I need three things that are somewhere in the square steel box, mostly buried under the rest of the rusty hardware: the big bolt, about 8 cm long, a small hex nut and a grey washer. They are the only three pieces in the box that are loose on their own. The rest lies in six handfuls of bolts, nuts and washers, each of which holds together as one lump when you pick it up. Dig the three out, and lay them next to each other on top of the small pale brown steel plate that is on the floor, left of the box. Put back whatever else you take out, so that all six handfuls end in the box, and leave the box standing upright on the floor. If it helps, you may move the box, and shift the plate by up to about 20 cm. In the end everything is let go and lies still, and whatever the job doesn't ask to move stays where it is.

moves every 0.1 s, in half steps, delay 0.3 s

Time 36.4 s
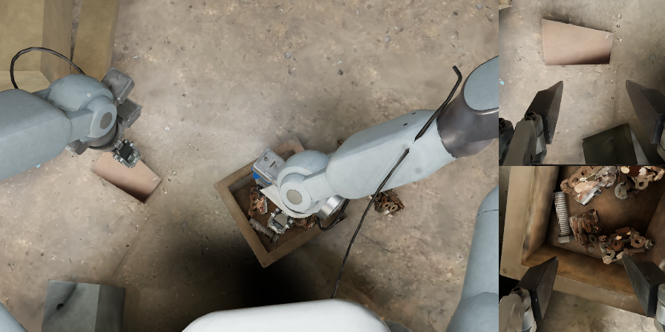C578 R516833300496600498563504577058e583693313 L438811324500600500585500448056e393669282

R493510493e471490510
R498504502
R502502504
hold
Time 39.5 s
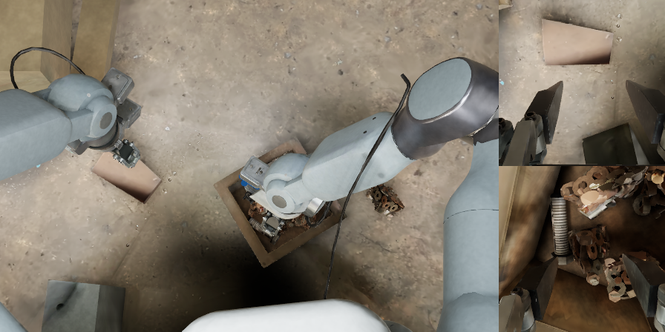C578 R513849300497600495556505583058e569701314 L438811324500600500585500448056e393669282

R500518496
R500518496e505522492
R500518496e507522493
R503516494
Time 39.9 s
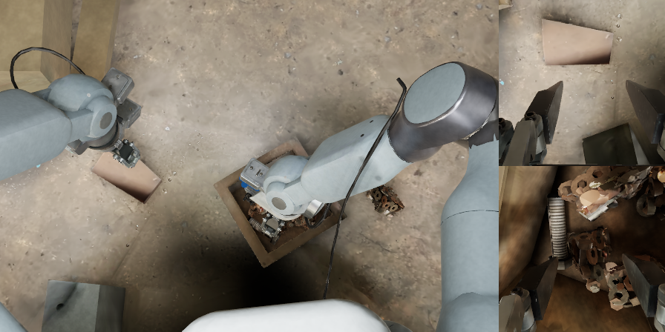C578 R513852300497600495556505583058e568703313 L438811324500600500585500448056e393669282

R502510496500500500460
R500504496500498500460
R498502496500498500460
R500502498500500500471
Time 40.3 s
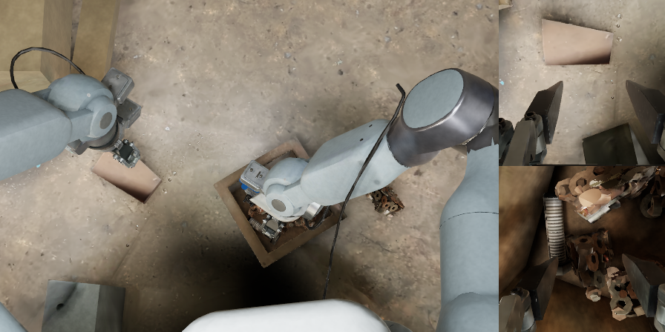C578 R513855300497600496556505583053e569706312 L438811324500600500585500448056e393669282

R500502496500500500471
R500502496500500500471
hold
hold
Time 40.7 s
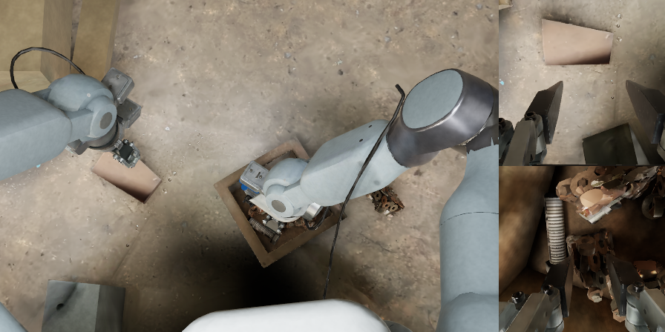C578 R513855300497600496555505583030e569706312 L438811324500600500585500448056e393669282

hold
hold
hold
R500500500
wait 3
R500482500
R502464502
R499448506 Le525474518
R497442506 Le532464525
R498434504 L492498503
R498426504 L496500500
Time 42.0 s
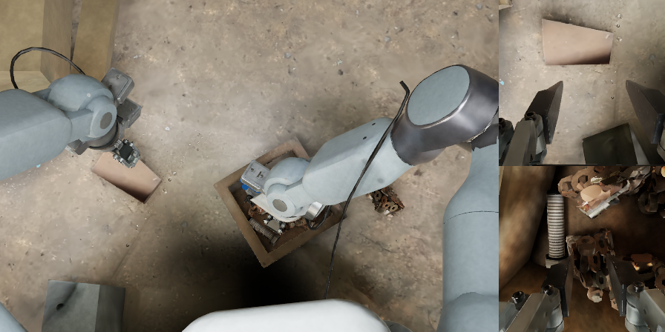C578 R514851300497600496555505583030e570703313 L438811324501600500585499448056e394668282

R498432504 Le536468523
R498432504 L516504495502492502500e551466535
R500428504 L523504494501486506500
R497422508 L538510483500484504500
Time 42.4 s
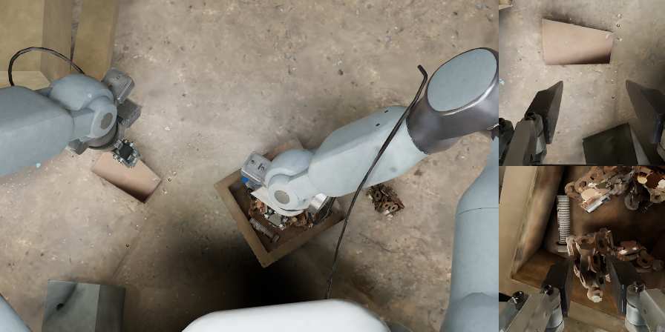C578 R514838301497600496555505583030e574694314 L439811324501600500585499448056e397665285

R497450506e495446506 L527508488500490500500e542486526
R510468527500506500490e496450504 L539510485500486502500e550488530
R526472548500512500490 L541512486501476506500
R529470565502514500490 L556514481502478504500
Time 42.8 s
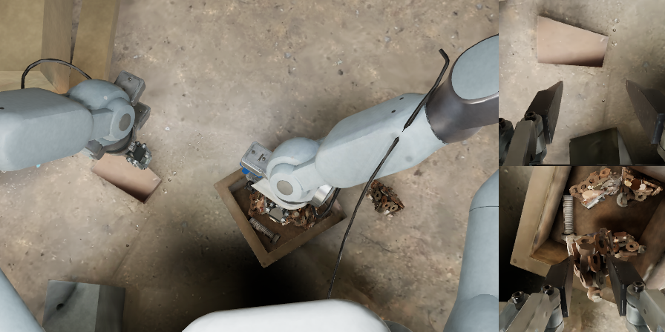C578 R513824301497600496556505583030e578683315 L445812322499600500590501457056e405663290

R528482567502516498490e508464497 L552516478500478504500
R528494567502516500490e498470500 L554514481500476504500
R534500575502516500490 L554516481502476504500
R524500550502512498490 L533510489502486502500e505530506
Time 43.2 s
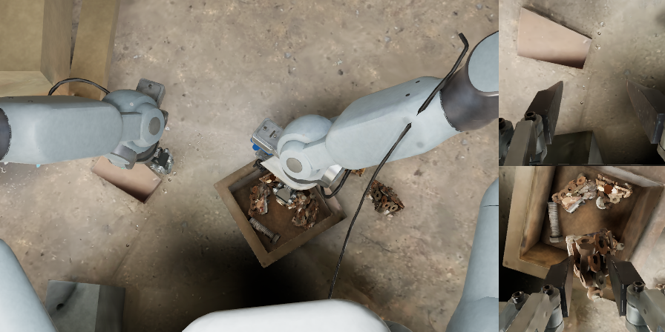C578 R518820311497600495563506577030e580676315 L454815319494600500596505473056e411665295

R522500550502512498490 L533510487502486504500e496542502
R523500556500514500490e490482501 L543514486502476504500
R534500575500518500490e488480501 L562518479500474504500
R523496554502510498490 L531512491502484504500e500546500
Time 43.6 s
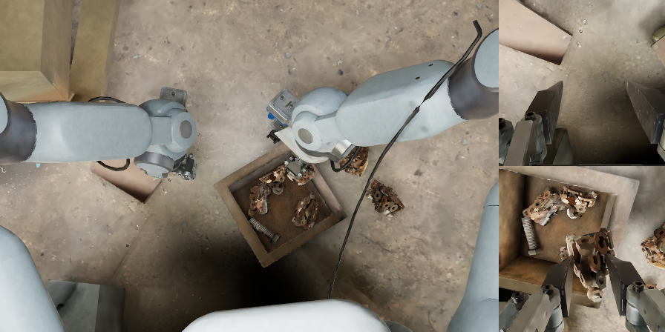C578 R523821321496600496570505572030e581672315 L461816317491600499599509486056e414672297

R522498552502512498490 L531512493502486504500e491560493
R523500556500514500490 L544516480500474504500
R534502573502518500490e492496501 L564518477502474502500
R524500548502512500490e482488504 L535512489502486502500e508550497
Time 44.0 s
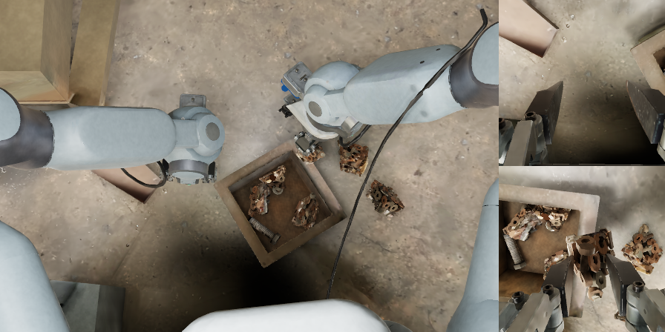C578 R528821331496600496576505565030e579671315 L469818314489599499599511498056e415680298

R522506550502512498490 L533512487500484504500e503564490
R521512558500518500490 L548518480500474504500
R532520567502520500490 L564518475500474504500
R526538552502512500490 L562520477501472506500e543574496
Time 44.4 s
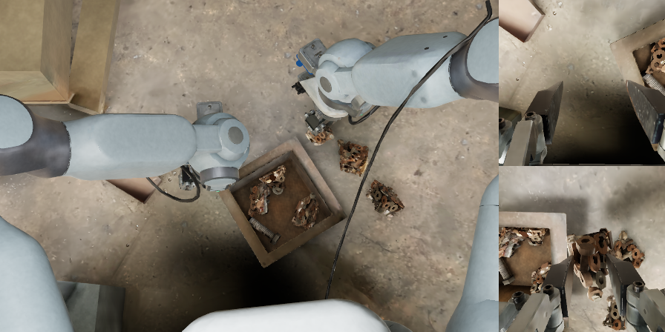C578 R533822342496600497582506556030e578672315 L478821311486599497598514514056e418693298

R517556538500506500490e473550506 L566522478501470506500e541590486
R510550523e469544505 L563520471498476502500
R507554515 L562516477502476504500
R505562512 L564518477501470508500e555566487
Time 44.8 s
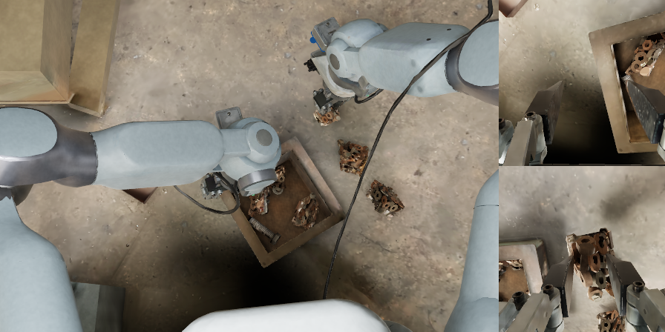C578 R537828352495600498587505549030e577677315 L488823308483598495594517531056e423704297

R502558500 L560518475499478506500e548572478
R502550502 L559520473500478502500
R501544508 L554518479502478504500
R500542504 L552516480502482504500
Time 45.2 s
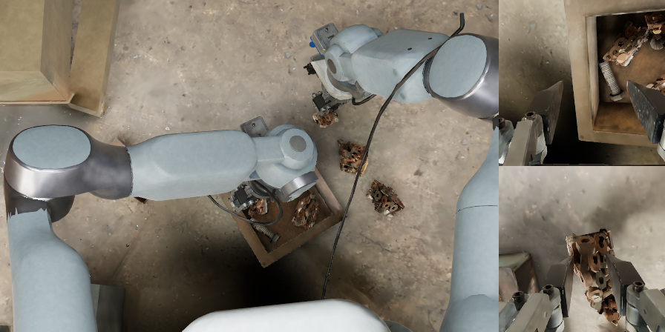C578 R538841353495600497587506548030e571689316 L501827303481598491585521548056e433718294

R502534502 L540514483502484504500e537534485
R502518504 L525508490500490502500e521528484
R500504504 L521514486500490500500
R499498506 L519516492502488502500
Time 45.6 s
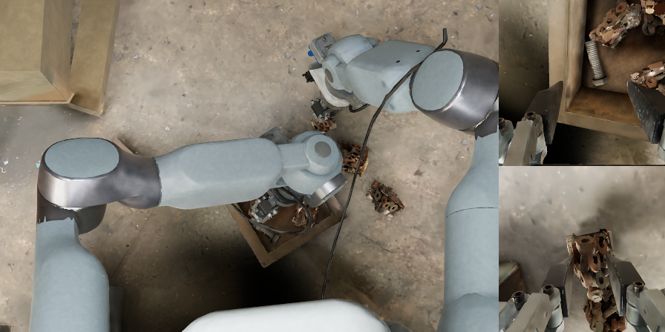C578 R538849354495600497587505548030e569696315 L508829301480597490578522559056e439725292

R500498504 L519518488502490502500
L519514492502490502500
L517514491502490502500
L519514494502492502500e521514492
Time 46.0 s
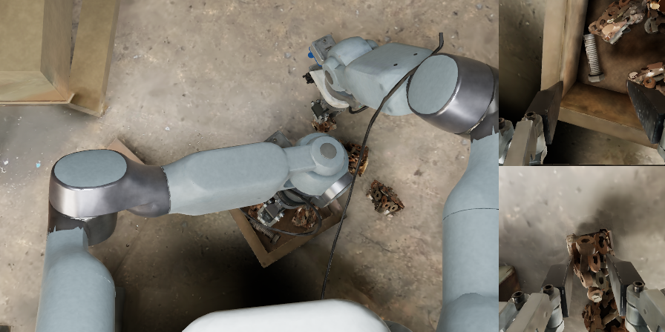C578 R539851354495600497587505548030e568698314 L510832300480597487572524565056e442730289

L517514493502492502500e519516490
L517508491502494500500
L514502495
L514500497
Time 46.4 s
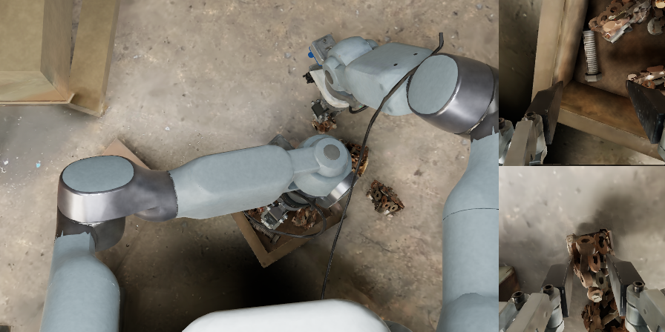C578 R539851354495600497587505548030e568698314 L511835299479597486567525570056e444732287

L512500497
L512500495
L508500497
L506498501
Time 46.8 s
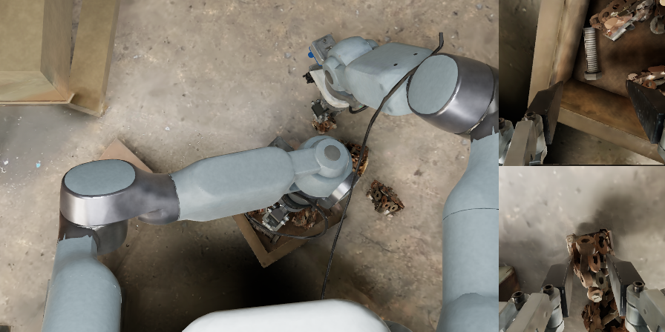C578 R539851354495600497587505548030e568698314 L512835298479597486566525571056e445734286

hold
hold
hold
hold
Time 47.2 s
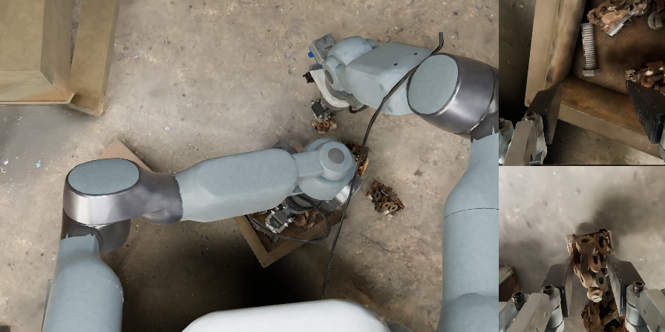C578 R539850354495600498587505548030e568698314 L513835298479597487566524571056e446733286

R500504500 L498526500496504500481
R500510500 L494554499492510497481
R500514500 L483572492494506499484
R500516496 L479576488498500502493
R502510496 L487550489e506528472
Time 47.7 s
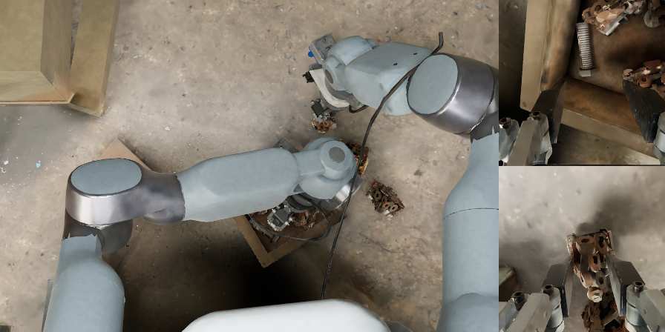C578 R538851355495600498587505548030e568699314 L514840299480597486570524567040e447735285

R502510496 L487540491e504526474
R502512496 L491544491
R502516496 L489542491
R502516496 L491530491
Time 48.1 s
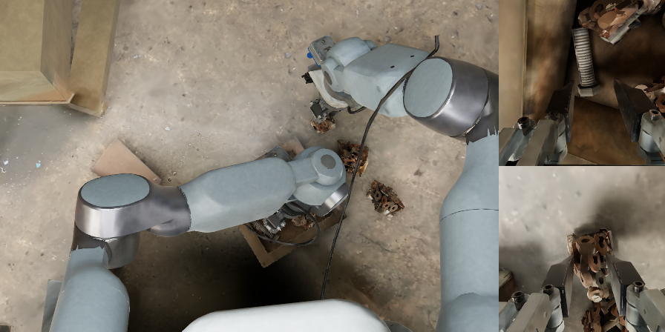C578 R538852355495600498587505548030e567700314 L511850297480597485570525567034e449739281

R502510496 L493526493
R502506496 L493526493
R502504498 L493518493
R502504498 L494508495
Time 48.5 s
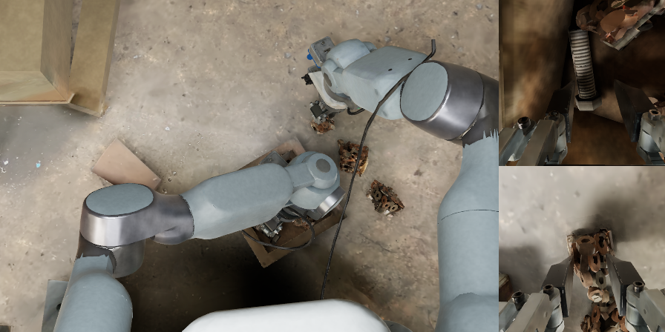C578 R538854355495600498587505548030e566702314 L510857296480597485570525567034e450742279

R502504496 L498502498500500500466
R501504494 L498502498500500500466
R500502496 L498502500500502500477
L498502500500500500482
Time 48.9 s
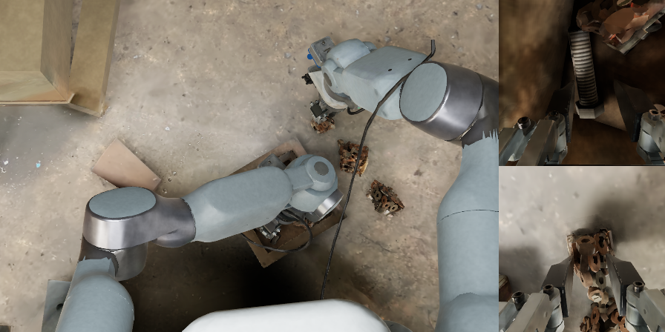C578 R538855355495600498587505548030e566702313 L509859296480597485570525567029e450743278

L498502500500500500482
L498502500500500500482
L506488501
L514474503
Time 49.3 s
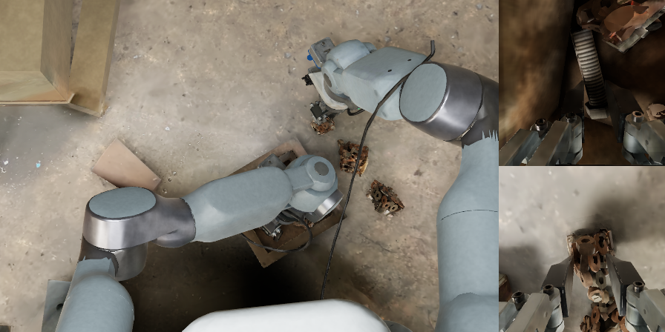C578 R538855354495600498587505548030e566703313 L509859296480597485570525567018e450743278

L517454510
L521442518
L520432522
L516432519
L516438519
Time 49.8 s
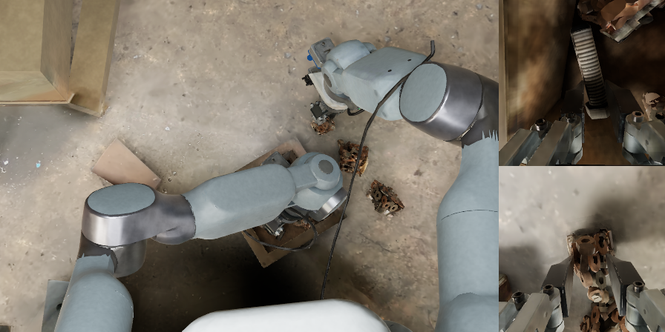C578 R539855354495600498587505548030e566703313 L512852297479597485570526567018e450741280

L511460511
L509468509
L505468506
L509466511
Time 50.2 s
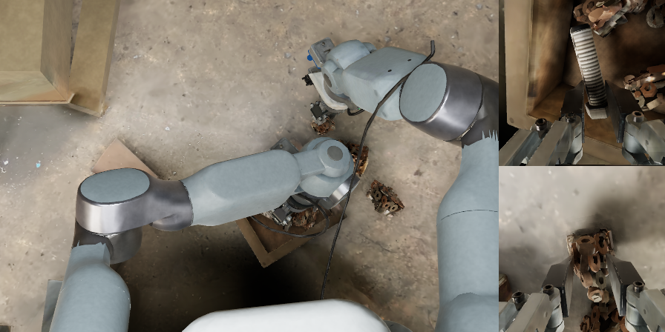C578 R539855354495600498587505548030e566703313 L514842300480597485570525567018e449737284

L507472509
L505476506
L506478505
L506480505
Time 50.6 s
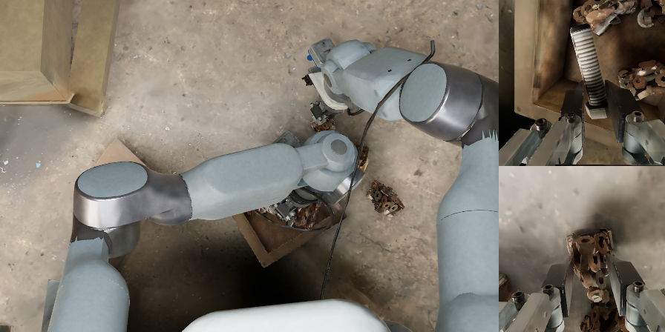C578 R539855354495600498587505548030e566703313 L515837301480597485570525567018e449735285

L505480506
L505480506
L506484505
L504490500e501488510
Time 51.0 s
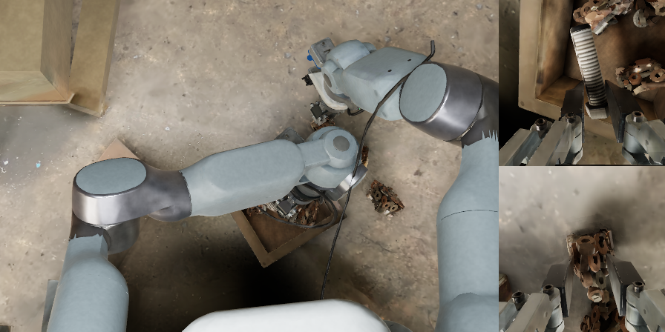C578 R539855354495600498587505548030e566703313 L516834302480597485570525567018e449734287

L504492500e501488508
L502494504
L502496500
hold
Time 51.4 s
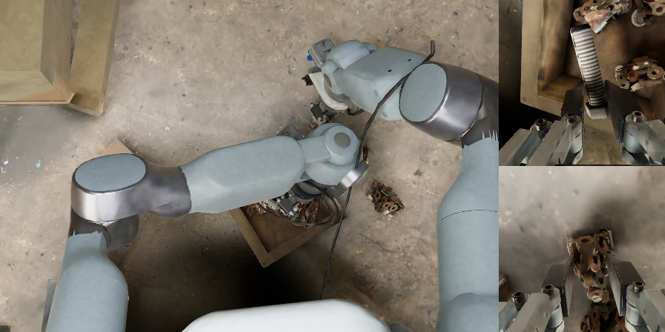C578 R539855354495600498587505548030e566703313 L516832302480597485570525567018e449732288

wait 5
R500500500500500500514 L475500506
R500500500500500500514 L453500512
R500500500500500500512 L432500520500496500490
L432498520
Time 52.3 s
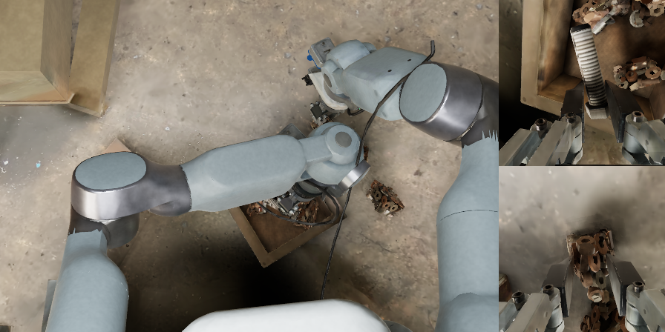C578 R539855354495600498587505548030e566703313 L516832302480597485570525567018e448731288

R500498500 L436498521500496500490
R502482500 L438498521
R502466502 L436498521500496498490
R503458508 L430500522
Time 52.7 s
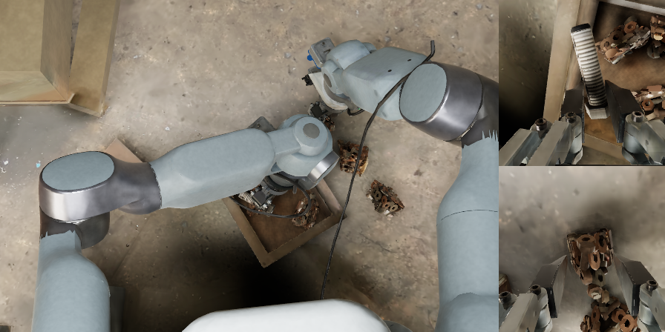C578 R538855354495600498587505548042e567701314 L501832306479596484568526568018e436730287

R502474504 L459500514
R502464500 L461498513
R502444500 L446498517500498498490
R501430508 L424502523
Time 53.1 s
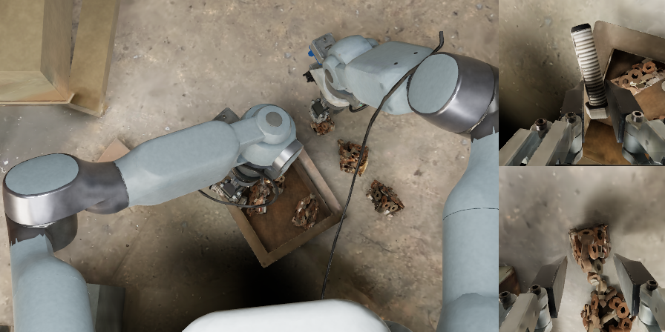C578 R539849355496600498587505548042e568696315 L489832309480597483567526570018e427728286

R500456504 L459500514
R495468490500508502505 L461502513502496500490
R492464481500516504505 L446506517
R487454485499518506500 L424508521500496500490
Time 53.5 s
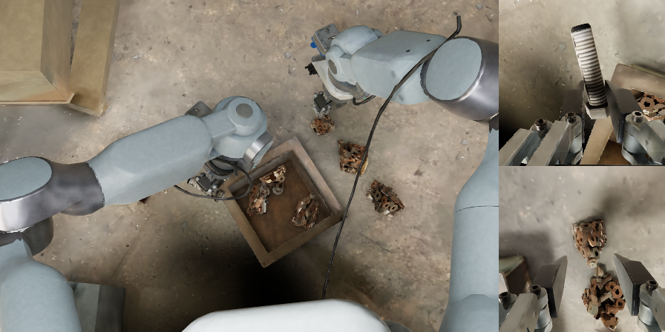C578 R539840355496600498587505548042e572688316 L478832312480597483566526570018e419726284

R491470491500510504500 L457504514
R480486474500510504505 L456506516500496500490e479504484
R468492455500514504505 L444512519
R459490442499516506500 L422518519500494502490
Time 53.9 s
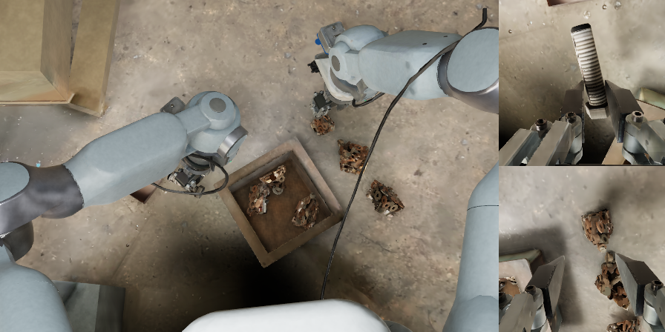C578 R537832352493600498592508539047e577681315 L467833315481597483565526572018e412724281

R473492464500510504500 L453512510
R477496462500510504506 L457512510500496500490
R468498457501516506506 L444518515
R459498438497518506500e545526486 L420522519500494502490
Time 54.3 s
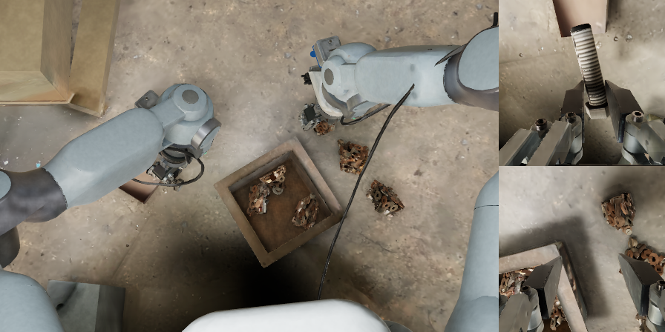C578 R531831342490599498595510530051e580680315 L456835318481597483564526573018e408723278

R473498460498510504500e546530484 L451514510e486510481
R470500457499512506505 L455514510e488514479
R464500453501518506505 L447520511500496498490
R458502430497518508500e538542481 L424522516500494500490
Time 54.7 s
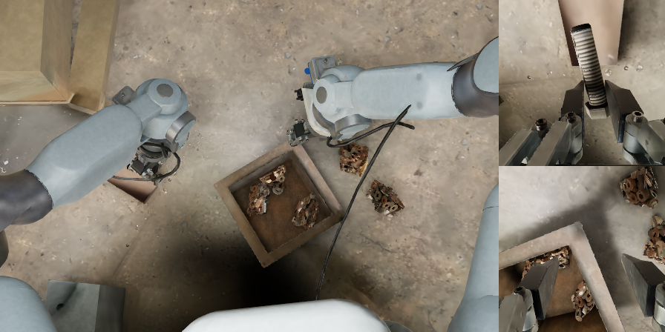C578 R526831335488599499597512520056e584682314 L447838321481597483563526573018e405723276

R460502430497518506506e546554476 L437526513
R456500434497520508505 L457532508500496500490
R455498440497518508500 L467534505
R475500460498510504500e524542480 L478524502e509520491
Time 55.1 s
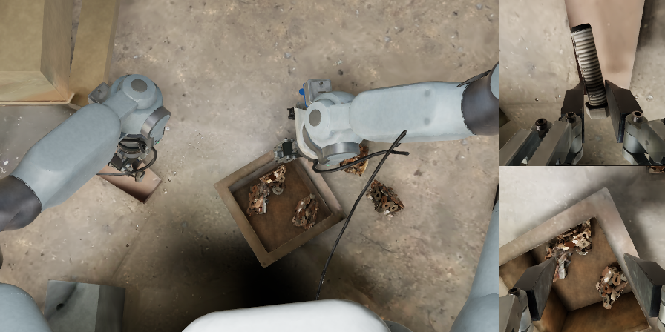C578 R519831325484599502598516508061e590687311 L437841324482597482562525574018e403724273

R482512472498510504500e528554474 L488522499e511522491
R482520478499516506500 L498526496
R482520480500514504500 L498526498
R487516485500510502500 L494522497
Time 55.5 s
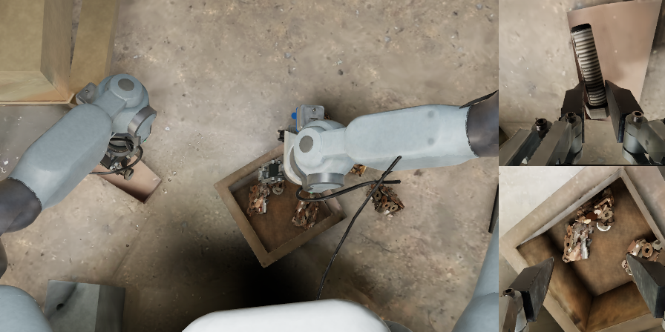C578 R512831315481598502598519498065e594696308 L431846326482597483561525575018e404726272

R487512489500508502500e514542477 L492518497
R491512489500508502500e520544474 L494516495
R497508494498506502500 L494516495
L496518496
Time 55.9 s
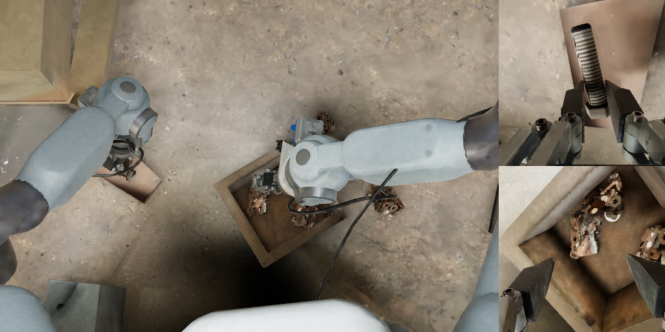C578 R509835312479598504597522489065e596703305 L431851326483597482561525575018e406729272

R501500506 L494518495
R504500502e513518485 L494516495
R504500502e513518485 L494512495e507514493
L496506496e505512492
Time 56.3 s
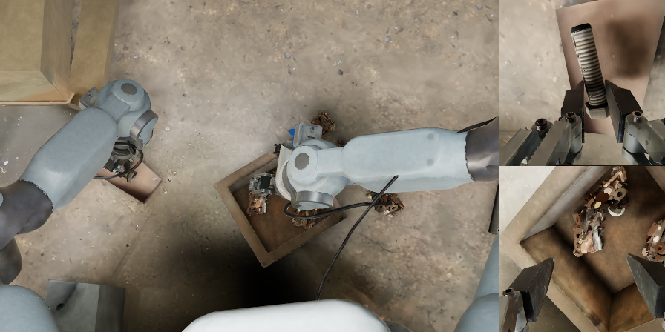C578 R508836310478597503597522487065e598708302 L432853326483597483561524575018e408730272

L500504496
hold
L496502498
L496502498
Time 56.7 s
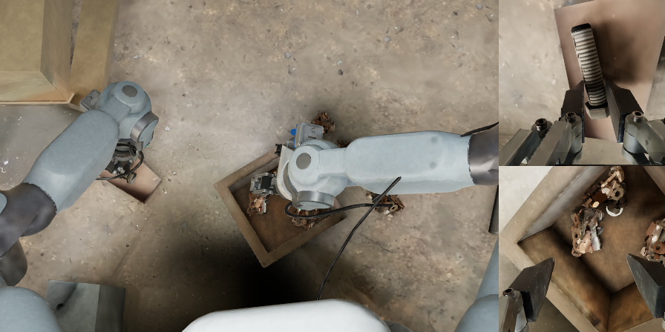C578 R508836310478597503597522486065e599709301 L431855325482597482561525575018e409731272

L496502498
hold
hold
hold
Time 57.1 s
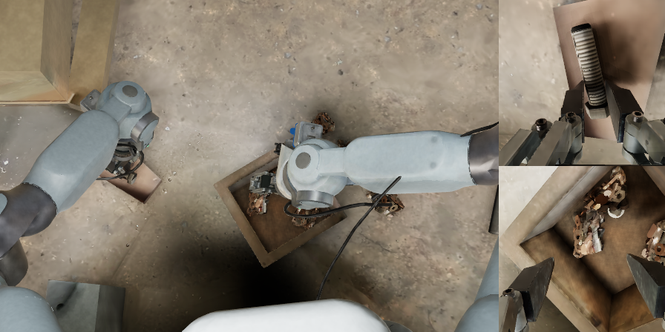C578 R508836311478597504597522487065e599709301 L431855325483597482561525575018e409731272

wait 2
R498506500
R496512500502502502500
R494516499502504502500
R496516498
R496512500500504502500e505524484
R496512502e508528481
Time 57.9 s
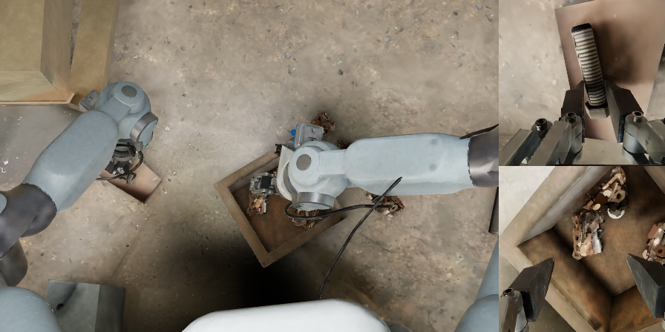C578 R508837311477597504596523486065e599711300 L431855325482597482561525575018e409731271

R498514498500506502500
R496514500
R496516500500504502500
R496512502
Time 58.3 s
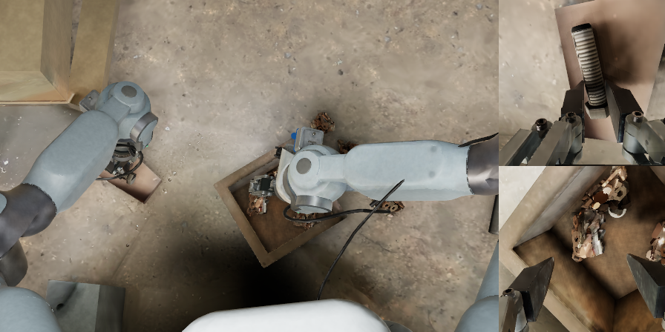C578 R507840310476597505596524483065e599715297 L431855325482597482561525575018e409731271

R496512502500504500494
R494514501502504502494e499520488
R492514499502504502500e501522486
R496516498500506502500
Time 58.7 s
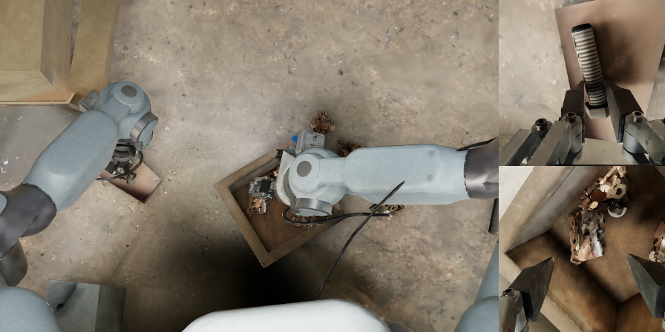C578 R507843310476597506595525481064e599717296 L431855325482597482561525575018e409731271

R498512502
R496512502
R494512501
R494514501
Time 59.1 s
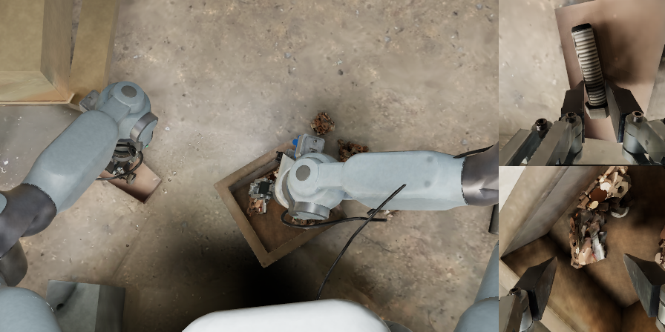C578 R507846310475597507594526478060e599720294 L431855325482597482561525575018e409731271

R494516501500502500500
R494516501
R496512502
R496510502e499514492
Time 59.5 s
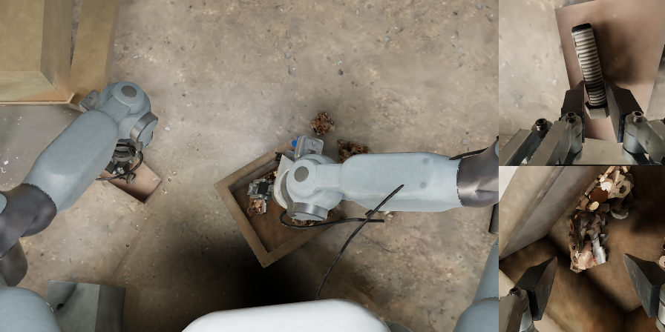C578 R506848310475597507594526478060e598722294 L431855325482597482561525575018e409731271

R494512501e497516492
R494516499
R494514501
R494514501
